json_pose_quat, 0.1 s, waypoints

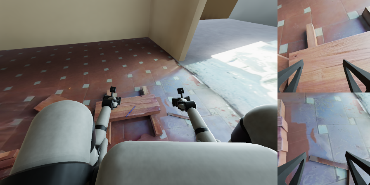R 584 -286 227, 73 -14 -67, 1 -98 22, 89. L 586 282 227, 73 12 -68, 0 -98 -18, 89. Base. Camera 67 59 854, 69 0 -72, 1 -100 1
{"right": {"position": [0.584, -0.286, 0.227], "rotation": [0.098, 0.912, 0.048, 0.395], "gripper": 0.089}, "left": {"position": [0.586, 0.282, 0.227], "rotation": [0.083, -0.915, 0.038, -0.393], "gripper": 0.089}, "base": [0.000, 0.000, 0.000]}

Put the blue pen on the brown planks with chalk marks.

{"base": [0.014, -0.002, -0.012]}
